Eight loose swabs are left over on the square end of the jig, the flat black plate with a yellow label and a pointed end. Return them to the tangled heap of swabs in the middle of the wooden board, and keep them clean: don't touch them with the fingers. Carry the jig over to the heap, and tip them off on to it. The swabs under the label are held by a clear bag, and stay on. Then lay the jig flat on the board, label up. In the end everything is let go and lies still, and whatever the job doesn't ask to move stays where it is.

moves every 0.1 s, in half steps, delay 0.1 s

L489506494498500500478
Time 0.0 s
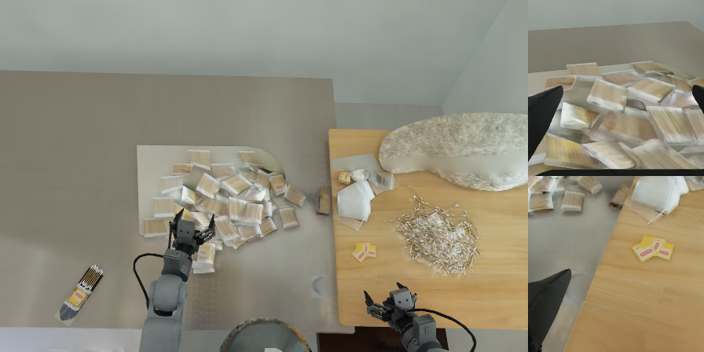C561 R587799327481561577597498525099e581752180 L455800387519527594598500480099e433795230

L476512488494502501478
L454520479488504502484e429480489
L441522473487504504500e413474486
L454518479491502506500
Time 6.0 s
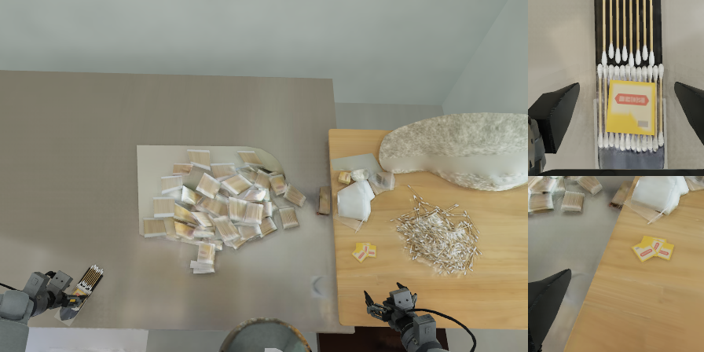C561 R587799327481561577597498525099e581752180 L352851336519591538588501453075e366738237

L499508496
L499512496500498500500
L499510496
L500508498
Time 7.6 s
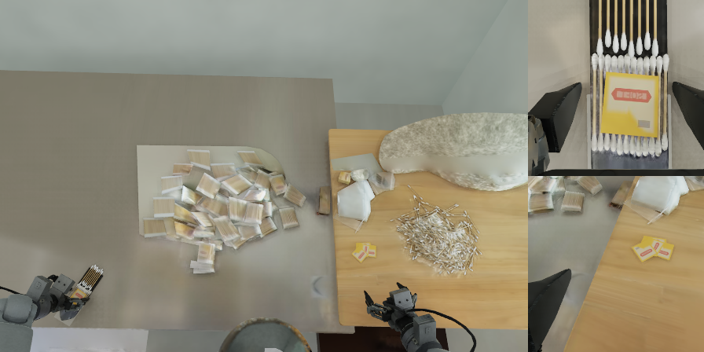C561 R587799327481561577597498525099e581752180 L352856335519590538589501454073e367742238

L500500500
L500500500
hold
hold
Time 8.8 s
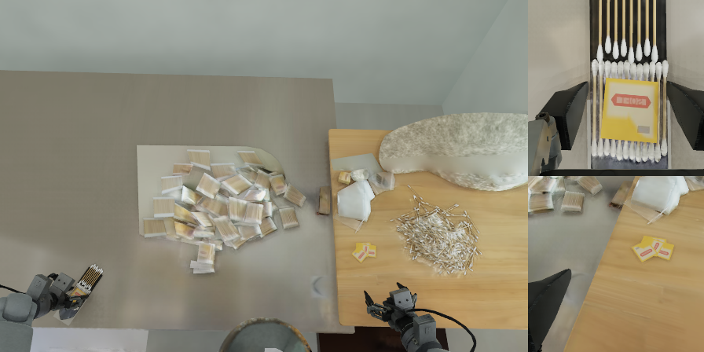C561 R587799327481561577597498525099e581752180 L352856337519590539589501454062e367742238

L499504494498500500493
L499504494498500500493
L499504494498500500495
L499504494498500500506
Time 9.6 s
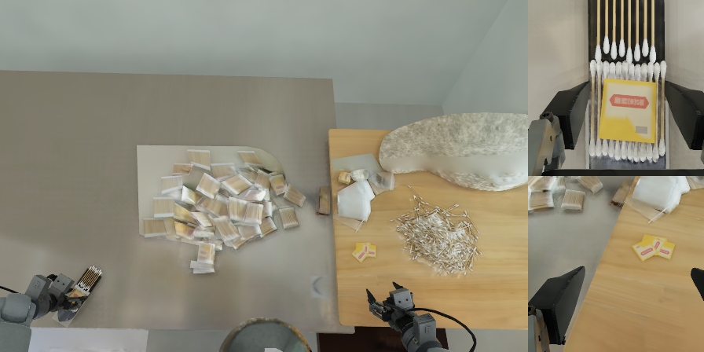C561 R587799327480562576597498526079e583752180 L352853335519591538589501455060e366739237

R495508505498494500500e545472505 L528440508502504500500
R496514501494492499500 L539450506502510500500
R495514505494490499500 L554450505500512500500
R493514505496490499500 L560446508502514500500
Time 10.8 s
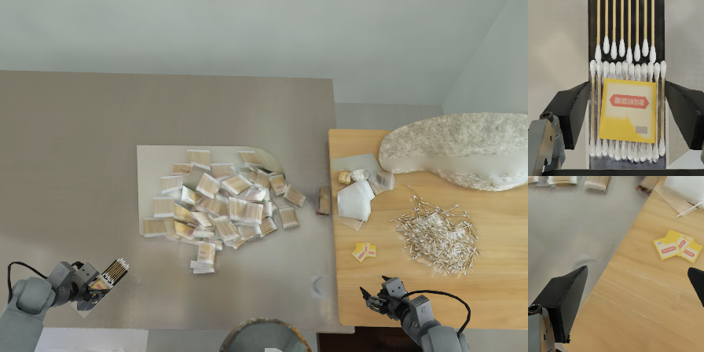C561 R583806331468569565589499545077e609742191 L379833337527591533576501435060e365729232

R493516505494490499500 L558496507502516500500
R491516508494488499500 L558496507502516500500
R489520510493484495500e555466550 L568496509502520500500
R490520512493484495500e560458557 L583496509500522498500e486466549
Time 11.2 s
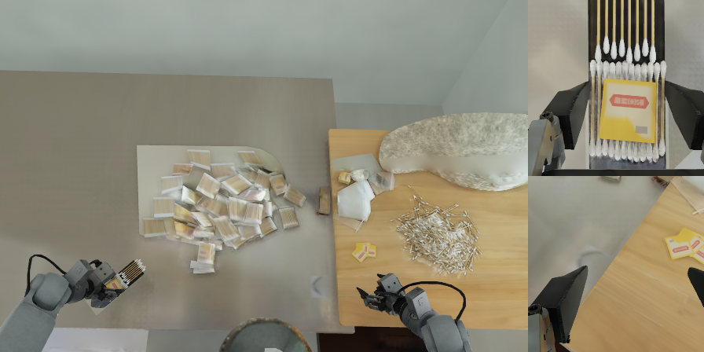C561 R581809333464573559584499554077e618739199 L391834338530591530568501427060e363727237

R493518505493488497500 L558496507500516498500e488470540
R495520505493488495500 L556496505502516500500
R489520510493484495500 L568498505502518500500
R488522512493482495500e548462569 L582494505500522498500
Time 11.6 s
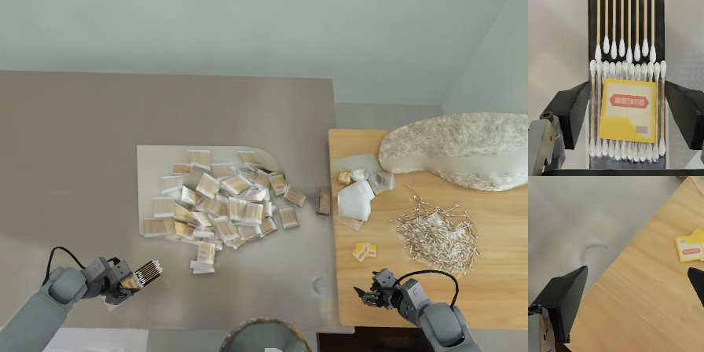C561 R579813334461576551579499562077e627732209 L403834339534590526559501419060e361719247

R493518509495488497500e537462555 L555496503500516500500
R495520507493488495500 L550502496498518502500
R491522508493484493500 L570506493498518500500
R490522512493482493500 L582498503500522500500
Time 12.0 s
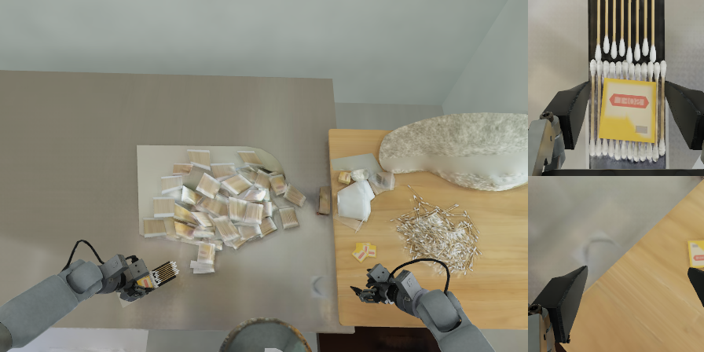C561 R577816336458580544571499570077e634726221 L415834340536591522549501413060e362703267

R493518507495488497500 L560500496500516498500
R495516507495488495500 L557500499500516498500
R491520508493484493500e523446581 L569502501500518498500
R490520514495482493500e522432600 L582498503500522498500
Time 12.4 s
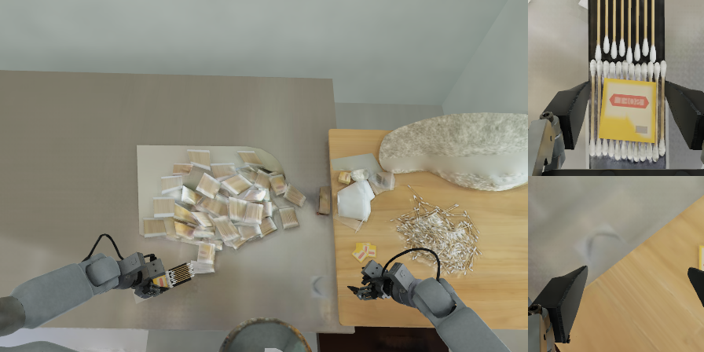C561 R575820338457583536564500577077e639720234 L428834341539591517537501407060e366699281

R497518507495488495500 L559500498500516498500
R499518504495490495500 L557498501500516498500
R495520509497486492500 L567500499500518500500
R495522507494484491500 L580498503502520500500
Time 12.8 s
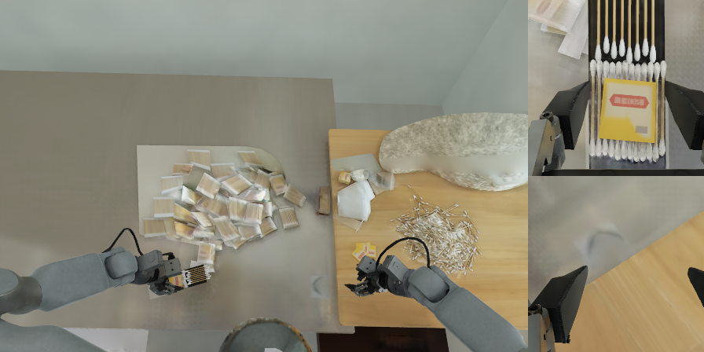C561 R573823340457585529556500583077e641708250 L440834341541591512525501403060e371698293

R498518502495490495500 L559500498500514498500
R499516504497490494500 L557500499498516498500
R495516507497488494500 L567500501498518500500
R492514511497488494500 L578498505500520500500
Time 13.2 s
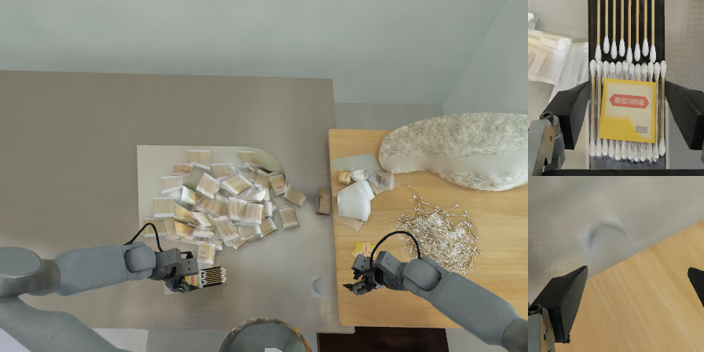C561 R572826341458588523548500588077e640700265 L453834342542591507513501401060e377698303

R497512509497492496500 L553500501500514500500
R497510507497492496500 L553502501500514498500
R497512507497492494500 L563502504500518500500
R493510507497490496500 L578498503500522498500
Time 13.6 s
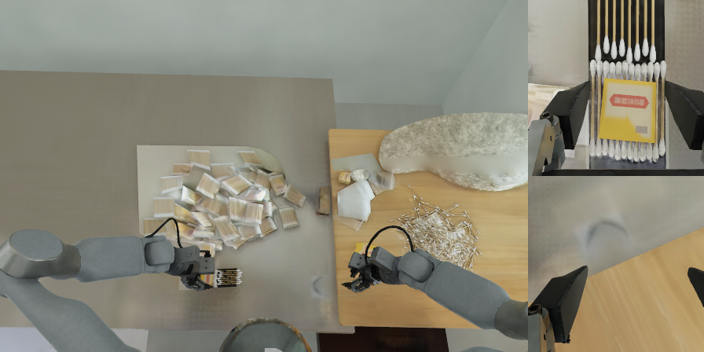C561 R571829342460590518542500591077e637697274 L465834343542591502501501400060e385698313

R495508505500492498500 L553500503500514498500
R499508504499494496500 L551502504500514500500
R499508504499494496500 L565502503500518500500
R497506507500494498500 L578498503500520498500
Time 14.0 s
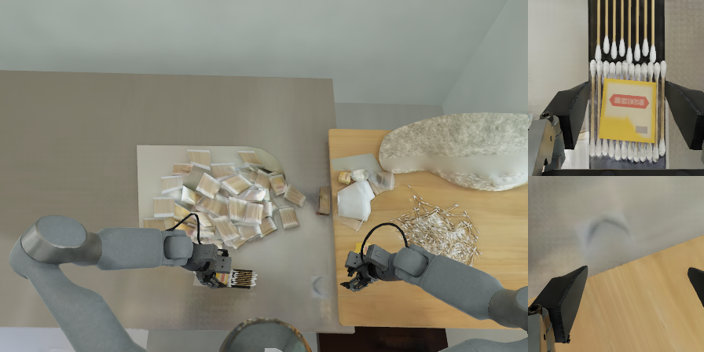C561 R570830343461591515537500593077e635696280 L477835343542591496489501401060e394700321

R499504504 L551500502500514500500
R498504502500498498500 L553506503500514500500
R498504502 L565512503500516500500
R498502502500498498500 L576512504500518498500
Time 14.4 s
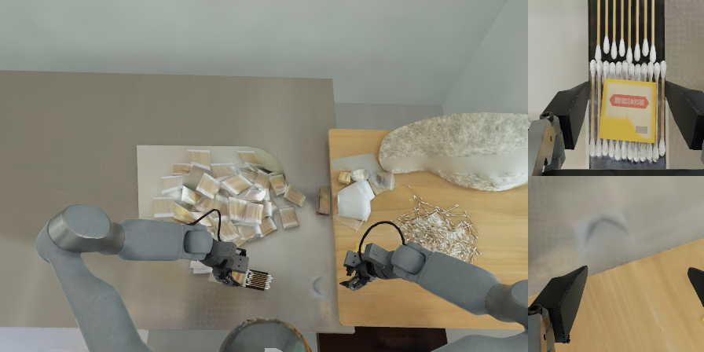C561 R570831344462591514535500594077e634695283 L489836344541591491477501403060e404701329

L549508504500512498500
L543522505500510500500
L551538504500512500500
L561542502500512498500
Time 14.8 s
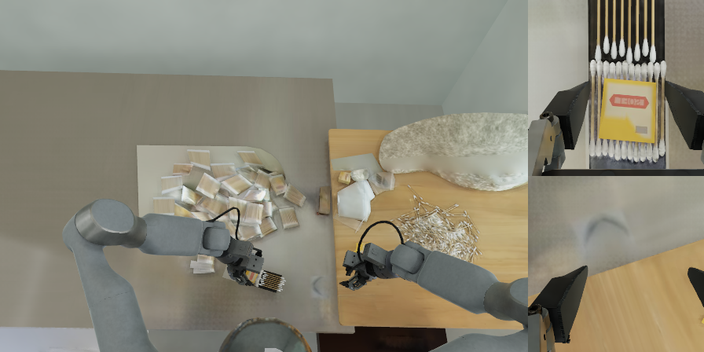C561 R570831344462591514534500594077e634695284 L500840345541591487468501405060e414706334

L541530505500508500500
L527530504
L521532503e515536504
L518532499e512536502
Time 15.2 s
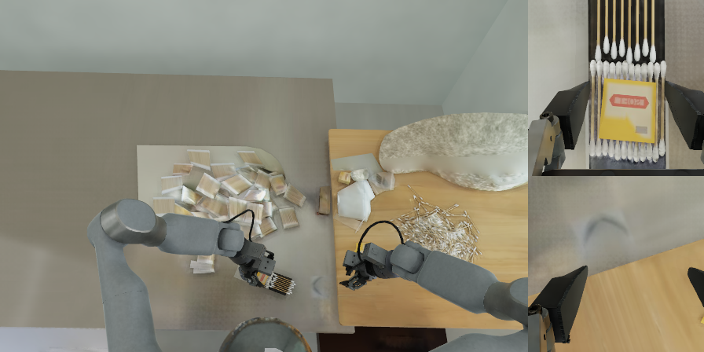C561 R570831344462592514534500594077e634695284 L508847346540591485463501407060e423713337

L516526501
L514520502
L512514500500502498500
L512510500
